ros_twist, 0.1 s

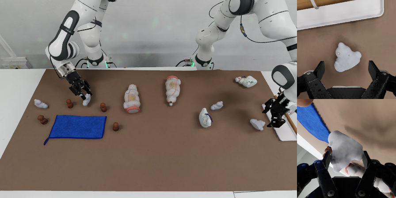R 412 -388 59, 56 55 -62, -82 26 -51, 66. L 586 627 76, 0 0 -100, 99 -13 0, 84. Camera 1036 -40 875, -59 2 -80, 1 100 2

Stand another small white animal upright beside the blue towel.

right_twist: {linear: {x: 0.009, y: -0.007, z: -0.041}, angular: {x: 0.16, y: -0.07, z: 0.02}}
right_gripper: {position: 0.026}
left_twist: {linear: {x: 0.000, y: 0.000, z: 0.000}, angular: {x: 0.00, y: 0.00, z: 0.00}}
left_gripper: {position: 0.084}
